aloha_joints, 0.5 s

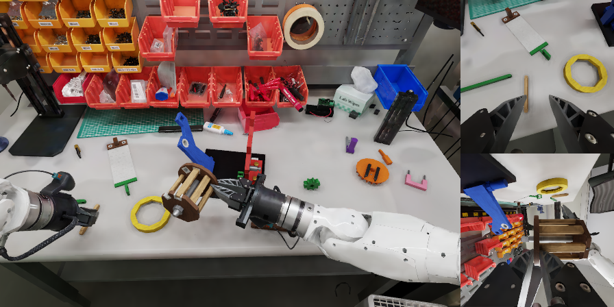R joints 4 -47 -37 -101 -89 36 -18, 452 107 158, 29 95 5, -95 29 9, 9. L joints -87 -54 126 -117 -122 13 -15, 386 423 70, 47 -6 -88, -15 -99 -1, 38. Camera 85 38 672, 67 7 -74, 10 -99 0
[-1.514, -0.945, 2.191, -2.034, -2.128, 0.221, -0.257, 0.45, 0.071, -0.821, -0.647, -1.763, -1.549, 0.635, -0.309, 0.10]

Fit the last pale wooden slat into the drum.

[-1.533, -0.895, 2.245, -2.026, -2.111, 0.195, -0.238, 0.46, 0.071, -0.821, -0.647, -1.763, -1.549, 0.635, -0.309, 0.00]
